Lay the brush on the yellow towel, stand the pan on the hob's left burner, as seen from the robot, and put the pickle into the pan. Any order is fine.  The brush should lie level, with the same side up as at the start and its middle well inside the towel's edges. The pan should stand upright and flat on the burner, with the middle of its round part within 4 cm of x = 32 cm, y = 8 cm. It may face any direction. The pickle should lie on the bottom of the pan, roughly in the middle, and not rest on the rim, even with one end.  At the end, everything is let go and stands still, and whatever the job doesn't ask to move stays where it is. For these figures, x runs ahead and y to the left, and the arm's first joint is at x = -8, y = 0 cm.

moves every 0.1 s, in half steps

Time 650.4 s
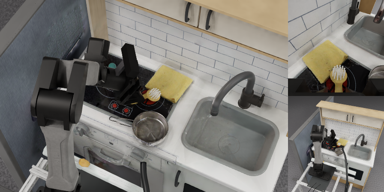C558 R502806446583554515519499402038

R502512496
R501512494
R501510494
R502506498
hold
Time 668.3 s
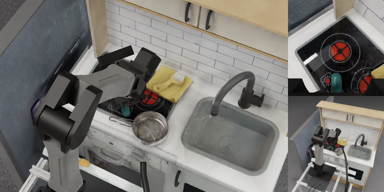C558 R487805440474583550590503543042

R501528494498506496500
R501524492498506496500
R503520494498506498500
R503516494498506498500
R503514492496506498500
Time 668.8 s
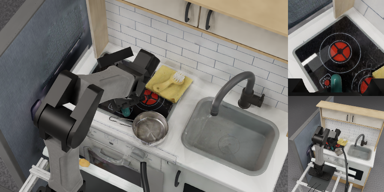C558 R487807440474583550590502543042

R503514490496506498500
R503514490496504498500
R501512490
R501508494
R502504498
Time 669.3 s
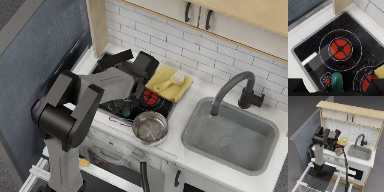C558 R487808439476584549591502542042

hold
hold
hold
hold
hold
R500500498500500500460
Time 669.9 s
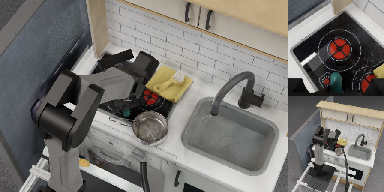C558 R488808439476584549591502541035

R500500498500500500460
R500500500500500500472
R500500500500500500481
R500500500500500500481
R500500500500500500481
R502470496
R505440489
R514402476
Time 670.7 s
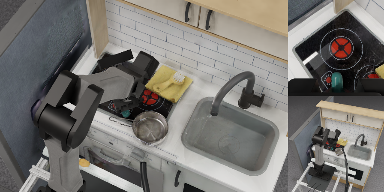C558 R487807437475585547591504541020

R525364469
R561372449506500497490
R583402423
R579472407
R561522409496490504490
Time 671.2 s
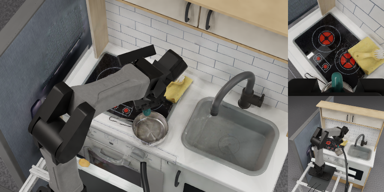C558 R503790427481584551594500535020

R530542439499486506490
R512548465501486506490
R498530484502488504490
R498510496506490501490
R502494504508494499490
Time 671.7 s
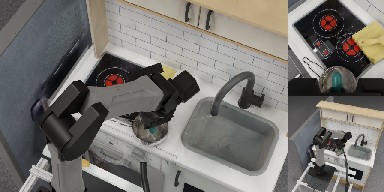C558 R506798420476585547592504540020

R505492506508496499490
R505492506506498499490
R504492504506498499490
R504494504
R504494504
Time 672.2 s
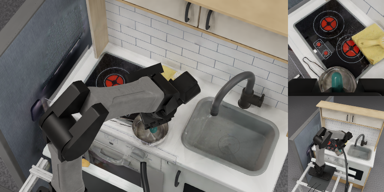C558 R506798420475584549591503541020

R502494504
R502496504
R502496502
R502496502
R502496502
R504496502
R502496502
R502496502
R502496502
R502496502
R502496502
R502496502
hold
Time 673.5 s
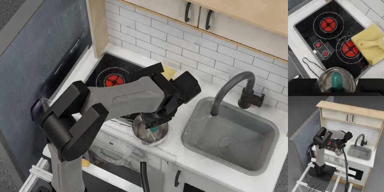C558 R506797420475583549591502542020

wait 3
R498516496
R498530496
R495532494
R491540491
R489542491
R491544491
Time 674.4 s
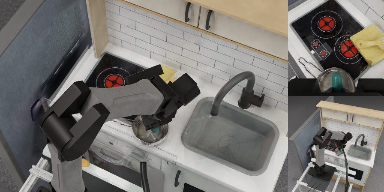C558 R507800421477583551591499542020

R491544491
R491546491497500506490
R489546489495500507490
R487546487495500507490
R487540487495500507490
